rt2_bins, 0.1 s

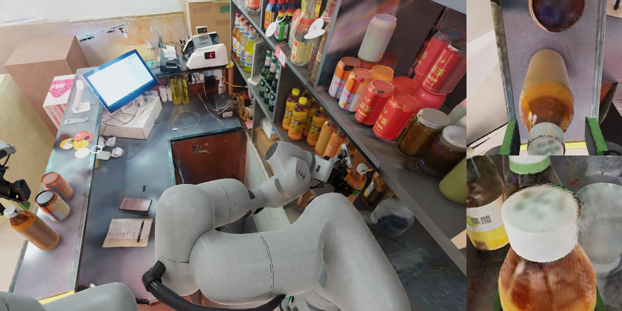R 269 -542 421, -28 -85 -44, -95 31 0, 61. L 394 510 510, 0 1 -100, 0 -100 -1, 57. Camera -129 6 1144, 65 -18 -74, -26 -97 0

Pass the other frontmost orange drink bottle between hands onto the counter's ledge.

0 128 128 130 128 128 128 124 128 128 130 128 128 128 87
